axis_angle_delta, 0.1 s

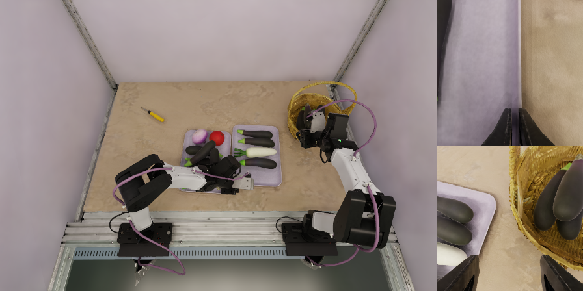R 352 -311 152, 68 19 -70, 22 -97 -5, 51. L 193 -59 21, 18 -59 -79, -96 6 -27, 9. Camera -158 18 954, 49 1 -87, 0 -100 -1

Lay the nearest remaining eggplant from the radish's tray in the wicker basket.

right position: -4.2 4.5 -0.7; rotation: -0.32 -0.05 0.95 26.3; gripper: 5.2
left position: -0.4 0.6 -0.6; rotation: 0.68 0.71 -0.18 2.2; gripper: 0.3
